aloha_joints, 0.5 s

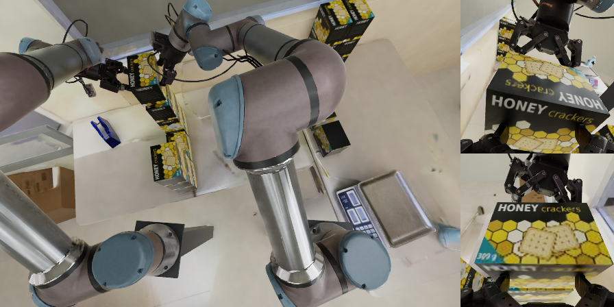R joints 116 -40 72 -130 -51 104, 619 296 466, -13 62 -77, 98 20 -1, 88. L joints 113 -49 87 -103 -141 -77, 596 398 464, -1 -82 -57, -94 -19 28, 88. Camera 83 1 1175, 29 4 -96, -1 -100 -4
[1.975, -0.850, 1.523, -1.794, -2.469, -1.351, 1.00, 2.018, -0.707, 1.259, -2.266, -0.886, 1.815, 1.00]

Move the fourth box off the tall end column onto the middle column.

[1.968, -0.855, 1.529, -1.794, -2.475, -1.354, 1.00, 2.023, -0.707, 1.254, -2.264, -0.880, 1.815, 1.00]
